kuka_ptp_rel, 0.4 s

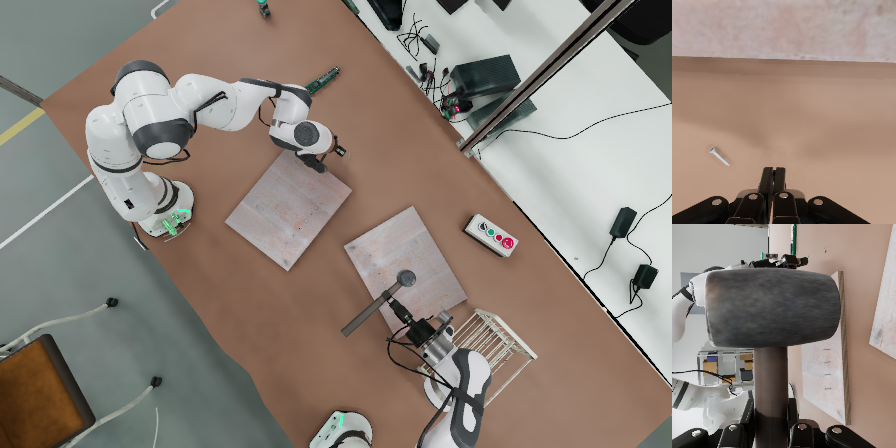R joints -35 -1 46 -147 89 107 -56, 385 -199 252, -6 96 -26, 4 -26 -97, 27. L joints -9 28 -12 -122 44 162 107, 593 313 49, 31 3 -95, -25 97 -5, 5. Camera 325 -31 1357, 7 9 -99, 78 -62 0

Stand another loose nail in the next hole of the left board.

R: GRIP(0.0)
L: PTP_REL {A1 16.27, A2 3.58, A3 -20.66, A4 6.34, A5 -30.12, A6 -20.62, A7 20.70}
L: GRIP(0.0)
